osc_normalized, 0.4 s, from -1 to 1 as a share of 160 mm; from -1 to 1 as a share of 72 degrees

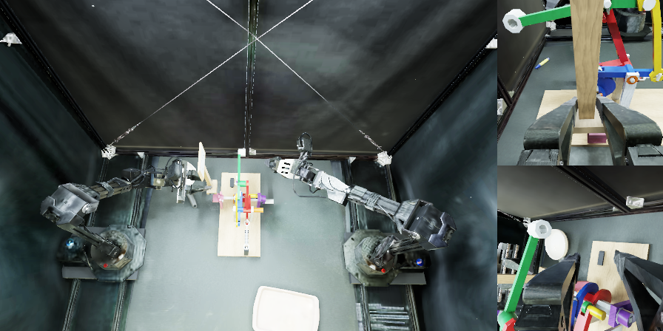R 292 -86 213, 55 65 -53, 18 -71 -68, 33. L 221 133 174, 2 -98 -19, -100 -2 1, 18. Camera -218 11 1249, 43 -1 -90, 2 -100 2

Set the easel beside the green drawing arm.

[0.130, 0.141, -0.422, -0.087, -0.227, 0.293, -0.12, 0.381, -0.091, -0.164, 0.048, 0.003, -0.014, 1.00]
